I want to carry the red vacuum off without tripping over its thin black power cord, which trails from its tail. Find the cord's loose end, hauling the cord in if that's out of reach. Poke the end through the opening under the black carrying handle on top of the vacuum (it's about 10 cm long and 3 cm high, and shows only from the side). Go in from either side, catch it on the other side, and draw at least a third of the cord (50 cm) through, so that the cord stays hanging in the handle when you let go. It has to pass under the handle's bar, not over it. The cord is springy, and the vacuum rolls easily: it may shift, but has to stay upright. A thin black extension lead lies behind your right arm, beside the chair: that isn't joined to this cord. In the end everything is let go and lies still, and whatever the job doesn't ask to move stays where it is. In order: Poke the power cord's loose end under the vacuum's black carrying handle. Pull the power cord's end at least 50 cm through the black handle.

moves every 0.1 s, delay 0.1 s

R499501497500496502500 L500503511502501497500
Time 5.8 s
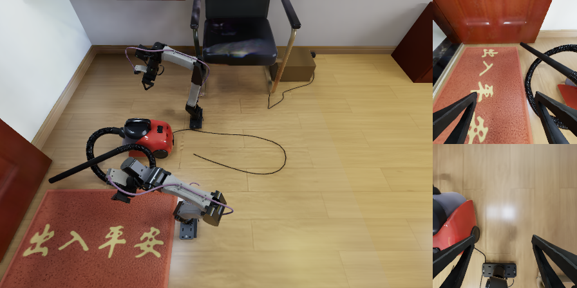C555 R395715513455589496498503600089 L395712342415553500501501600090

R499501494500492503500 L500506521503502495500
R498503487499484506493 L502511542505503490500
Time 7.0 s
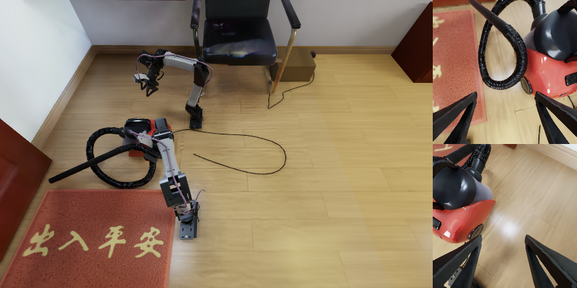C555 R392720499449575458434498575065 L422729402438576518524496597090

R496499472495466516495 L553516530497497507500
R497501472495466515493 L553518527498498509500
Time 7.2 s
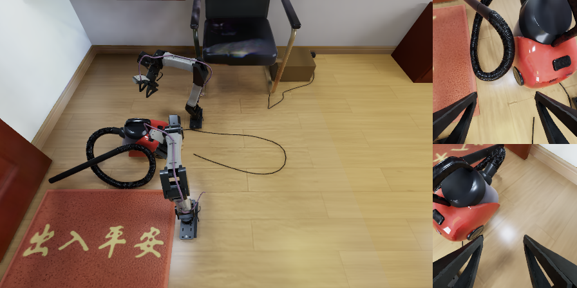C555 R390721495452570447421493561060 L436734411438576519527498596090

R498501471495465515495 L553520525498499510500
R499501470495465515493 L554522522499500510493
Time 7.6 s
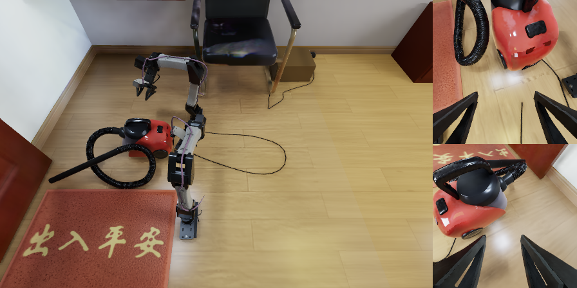C555 R388724489463565433408484535051 L458744421435573523534501594083

R503494472494470513500 L557528510502503512500
R504492476494474512495 L555528502503504512494
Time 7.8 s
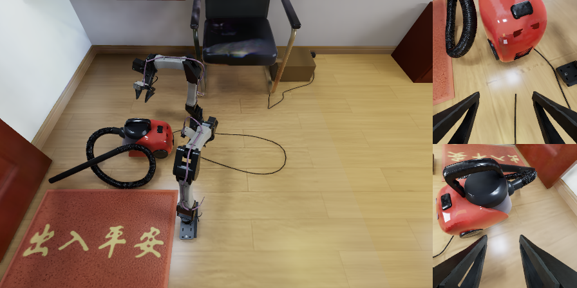C555 R387725487468563429405479525048 L467749423434571525537501593080

R506491478494478510500 L553527499504504513500
R506491482494482507500 L546523496505504512495
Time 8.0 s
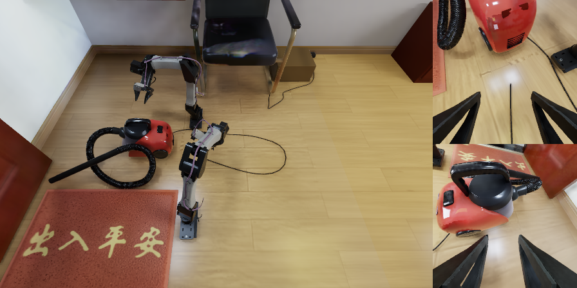C555 R386725484473560425404473513045 L481756423433568530542501591076

R506491484495486505500 L540520494505504512500
R506492488495490502500 L529515492505503511500
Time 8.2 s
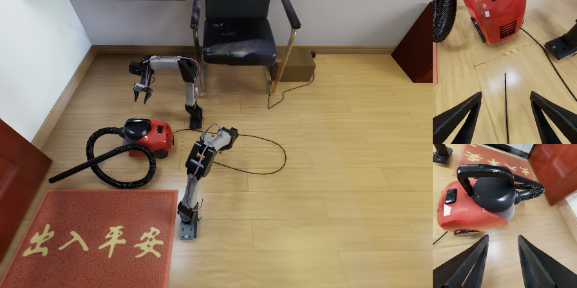C555 R386725483476559423405470507045 L490761422433565535546500589074

R507492490495494500500 L524511492504503510500
R507492491495496499500 L514506493503502509500
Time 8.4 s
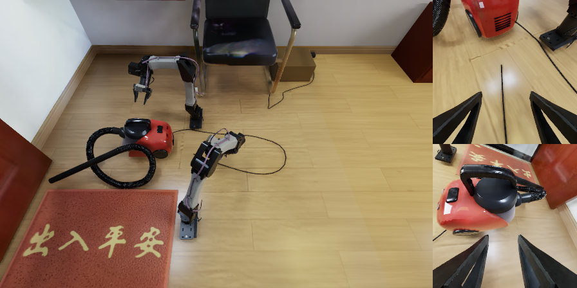C555 R386725483477559423405469505045 L495764421433564538548498588074

R506492492495497498500 L508503494502502509500
R506492492494497498500 L500498496501501509500
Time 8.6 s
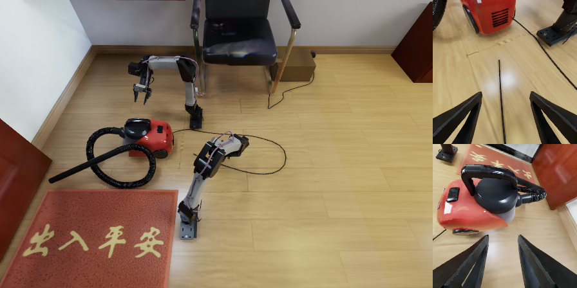C555 R387725483477559422405469504045 L497765420433563539548497588074

R505493493495498498500 L495496498500500509500
R504497495497499498500 L492495498499500508500
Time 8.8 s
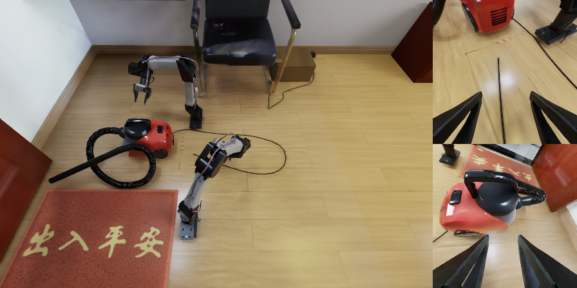C555 R387723481479557420405470504045 L498765420433562540548496587074

R502498497 L491495498499500508500
L490495497498500509500
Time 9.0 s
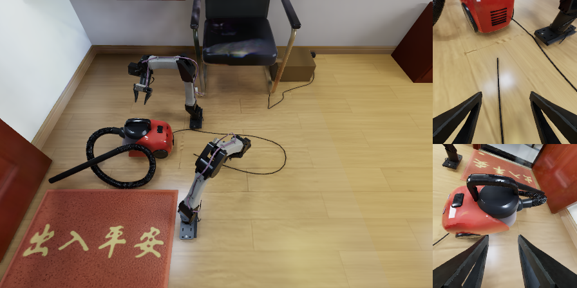C555 R388723481480556420404471504045 L498765421433562540548496588074

L490495497498500509500
L491496497497500508500
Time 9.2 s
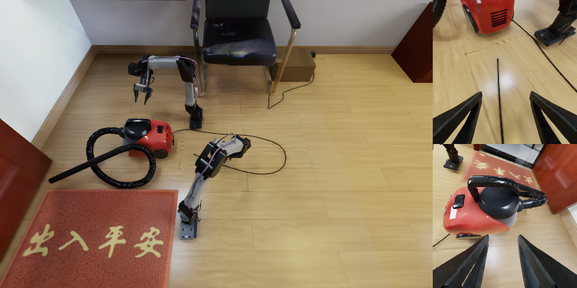C555 R388723481480556419404471504045 L498765421431560540548497588074

L493497497498500505500
L496497498498500503500
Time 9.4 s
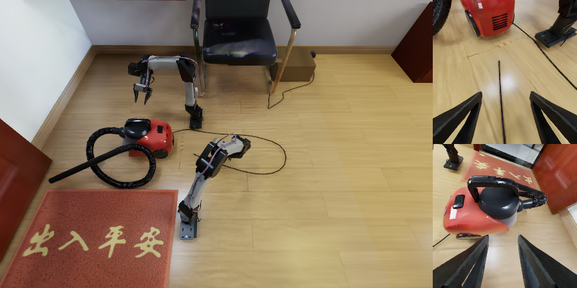C555 R388723481480556419404471504045 L497764420429558540548500588074

L498498498
L499499499
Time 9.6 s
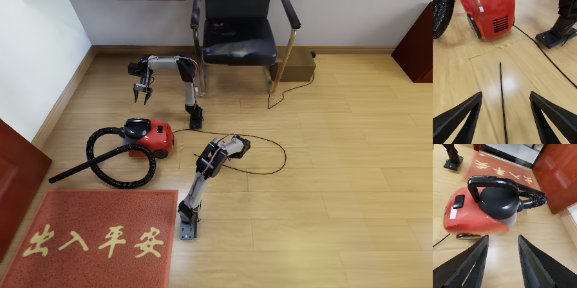C555 R388723481480556419404471504045 L496764420428557539548501587074

hold
hold
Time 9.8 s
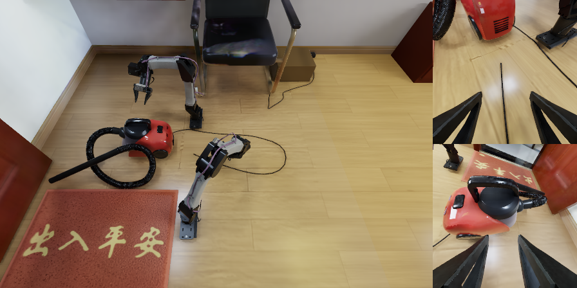C555 R388723481480556419404471504045 L496764420428557539548501587074

hold
L499511500500499499486
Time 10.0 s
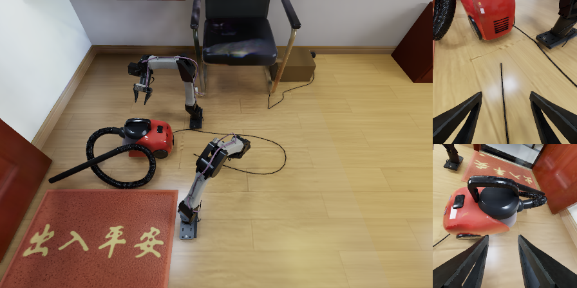C555 R388723481480556419404471504045 L496764420428557539548501587074

L497520499500498499486
L494536498500496499474
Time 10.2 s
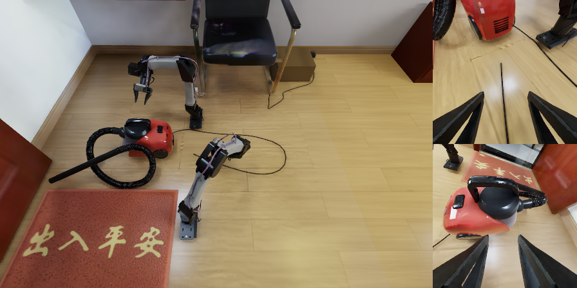C555 R388723481480556419404471504045 L496765420428557539548501588061

L491548496500495499480
L493548497501495499479
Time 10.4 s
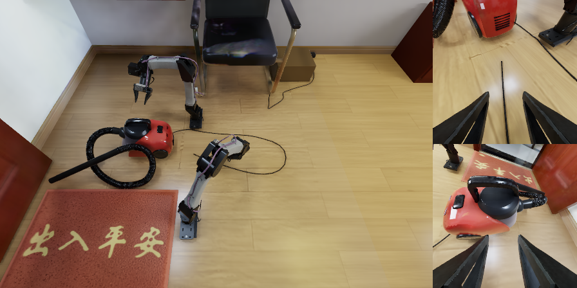C555 R388723481480556419404471504045 L494773419426556536546504589039

L495542498502496498489
L499532500503497497493
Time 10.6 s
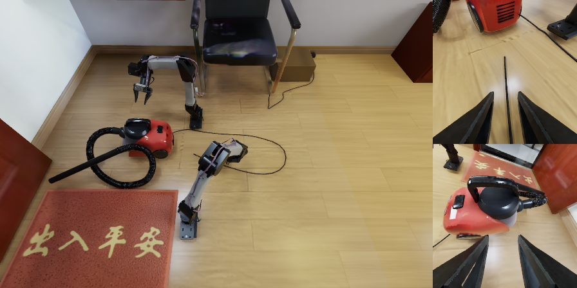C555 R388723481480556419404471504045 L493779418425556535544504590031

L500526500503498496500
L500521500502498497500
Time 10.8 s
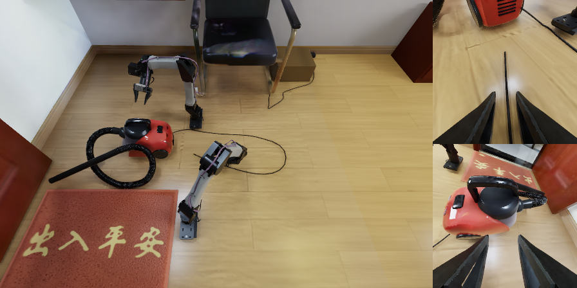C555 R388723481480556419404471504045 L493781419425556535544503590030

L500519499501499498500
L500514499
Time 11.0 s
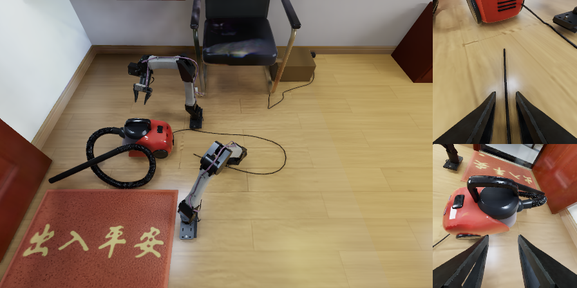C555 R388723481480556419404471504045 L493784419425556535544502590030

L499510499
L499507498
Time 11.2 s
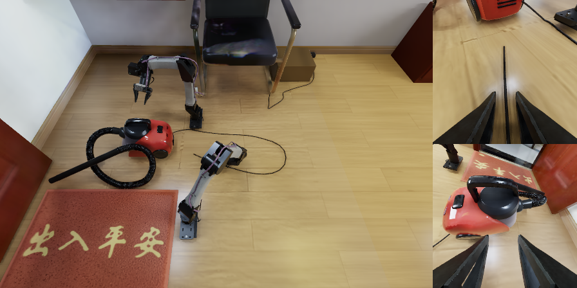C555 R388723481480556419404471504045 L493785419425556535544501590030

L499506498
L498506497
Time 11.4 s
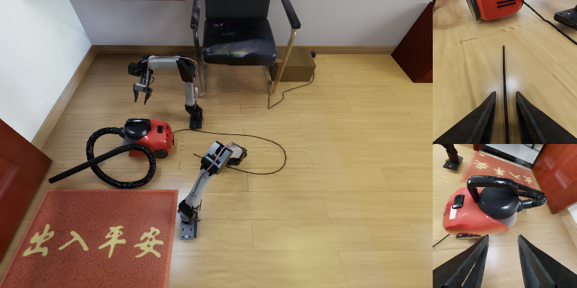C555 R388723481480556420404471504045 L493785419425556536544501590030

L498506497
L498505497
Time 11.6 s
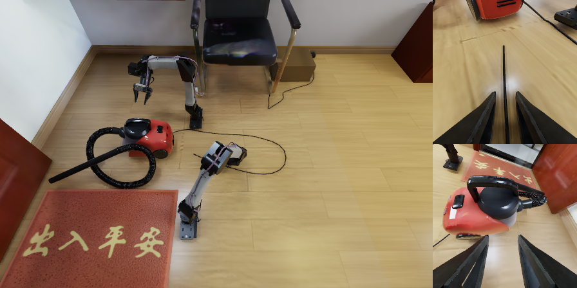C555 R388723481480556420404471504045 L493785419425556535544501590030

L499504499
L500504499499499498469
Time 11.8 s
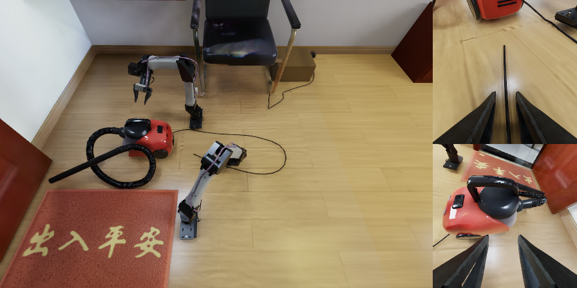C555 R388723481480556420404471504045 L493785419425556536544501590030

L500503498499499498469
L501504498499499498489
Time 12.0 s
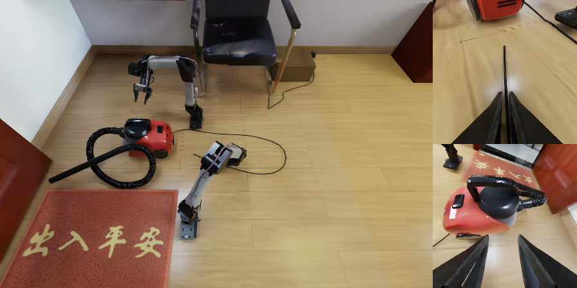C555 R388723481480556420404471504045 L493785419425556536543501590004

L501504498
L501503498
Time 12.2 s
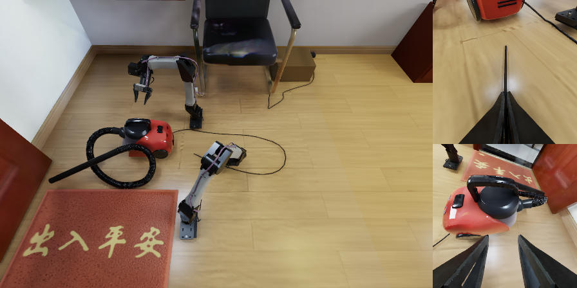C555 R388723481480556420404471504045 L493785419425556536543501590004

L501503499
L501503499
L501503499
L501503499
L501503499
L501502499
L501502499
L501503499
L501502499
L501502499
L501502499
L501502499
L501502499
L501502499
L499492498499501499497
L497482498499503499497
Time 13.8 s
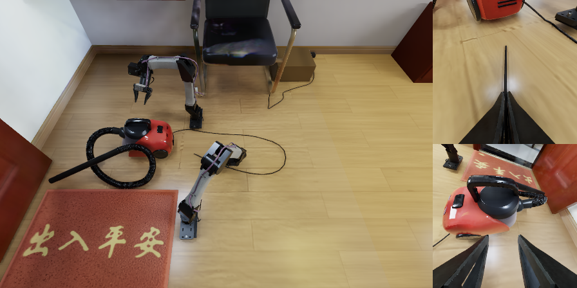C555 R388723481480556420404471504045 L492785419426556536543500590004

L493462497499507499497
L490442497499511500497
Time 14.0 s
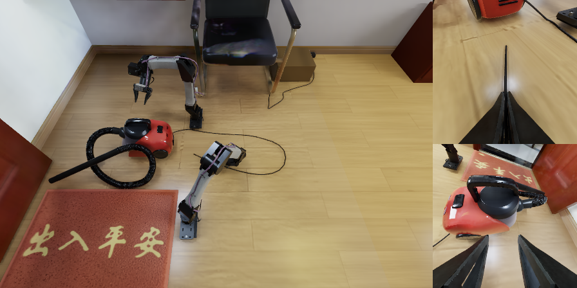C555 R388723481480556420404471504045 L491783416428560535545502590004

L485424501502515501497
L481415505504518502497
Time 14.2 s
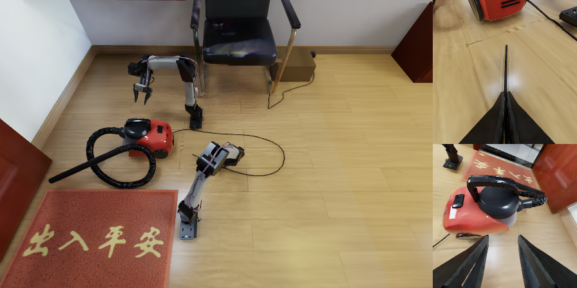C555 R388723481480556420404471504045 L489773415432562539550500587004

L471418504503521505497
L463422503502523507497
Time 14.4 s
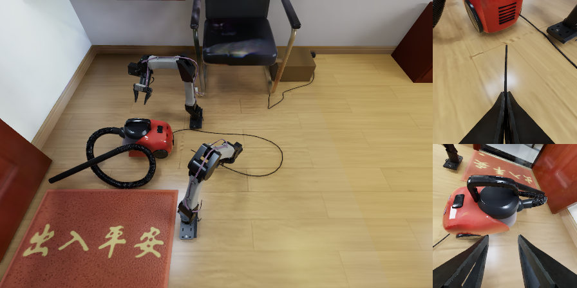C555 R388723481480556420404471504045 L484762414437563545557498582004

L459425503502524508497
L459425505503524508497
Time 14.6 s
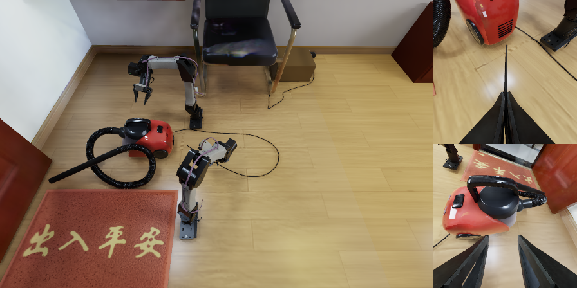C555 R388723481480556420404471504045 L478755413440563550563498578004

L460430504503524508497
L460437501502524508497
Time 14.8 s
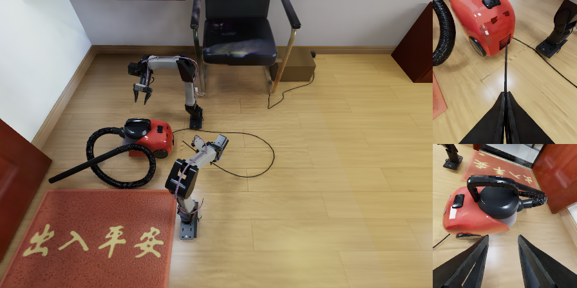C555 R388723481480556420404471504045 L470746413446562556570497571004

L458445497502524508497
L456450494502525508497
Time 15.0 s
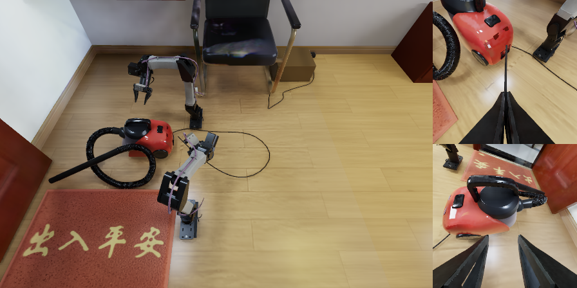C555 R388723481480556420404471504045 L460737411452562562578497563004

L454457491502525507497
L454461490502526507497
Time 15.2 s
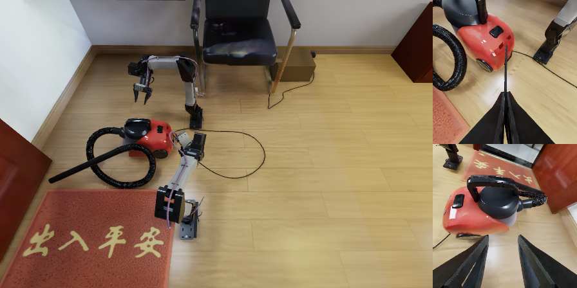C555 R388723481480556420404471504045 L453733409456562565581497558004

L454468488503528507497
L455473486503530507497
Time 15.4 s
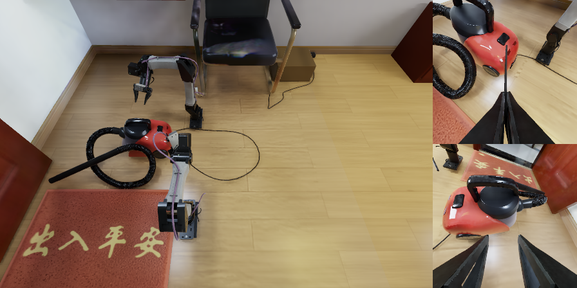C555 R388723481480556420404471504045 L442730405461563568585496552004

L456476485504531506497
L458477487505532506497
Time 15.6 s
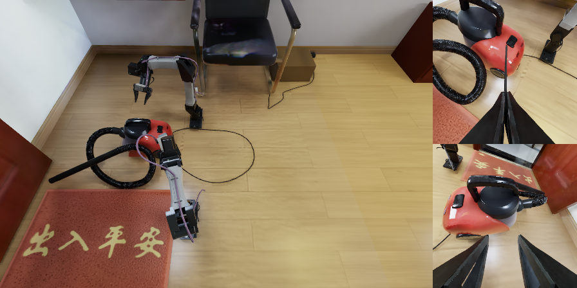C555 R388723481480556420404471504045 L428730399469564570590495544004

L459477491506533507497
L457474494507534508497
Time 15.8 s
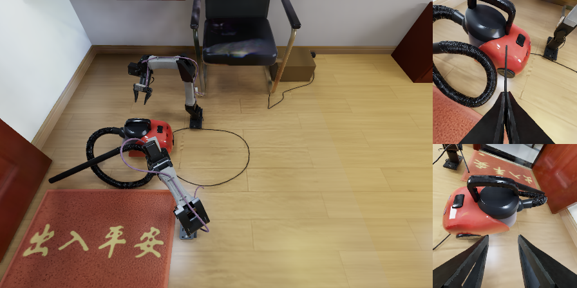C555 R388723481480556420404471504045 L418731396478565573593492535004

L459476500508530509497
L462479505509526510497
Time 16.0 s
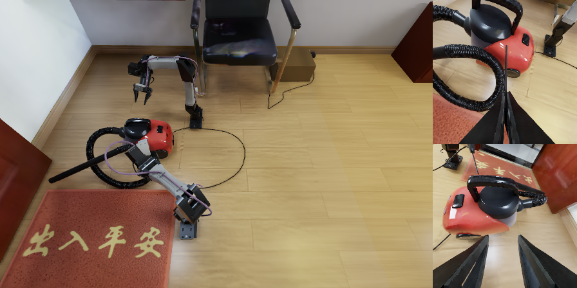C555 R388723481480556420404471504045 L410731394484564575596491528004

L470484509508521511497
L472485510507516511497
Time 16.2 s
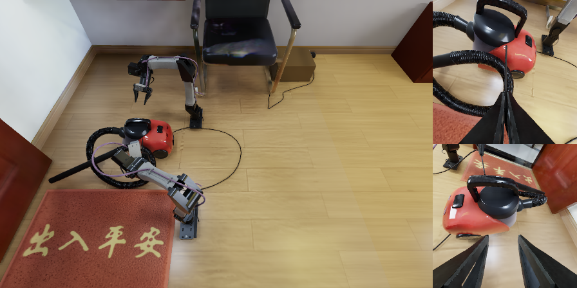C555 R388723481480556420404471504045 L405732395492562578598490518004

L477483508506511511497
L480482507505507510497
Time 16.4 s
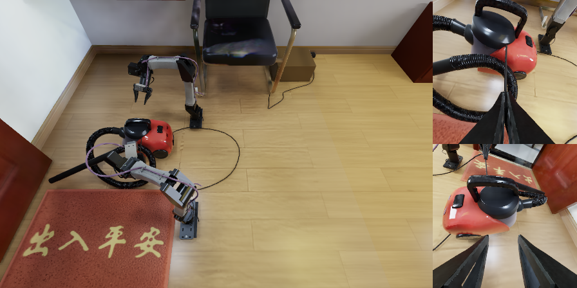C555 R388723481480556420404471504045 L400733396496560580599491512004

L488481505504505509497
L493480505503504509497
